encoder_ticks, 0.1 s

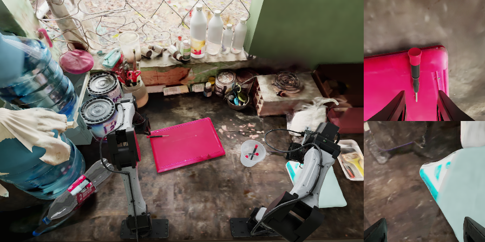R joints -39 76 71 -63 0 -15, 229 -414 203, 29 -23 -93, -42 -90 9, 69. L joints 9 133 114 -72 20 -86, 452 244 77, 4 -33 -94, 100 8 1, 31. Camera -115 49 984, 57 2 -82, -1 -100 -3
1604,2909,2854,1327,2046,1880,69,2150,3561,3349,1228,2270,1075,31

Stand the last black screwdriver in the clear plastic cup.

1604,2909,2854,1327,2046,1880,70,2142,3573,3305,1267,2268,1090,31
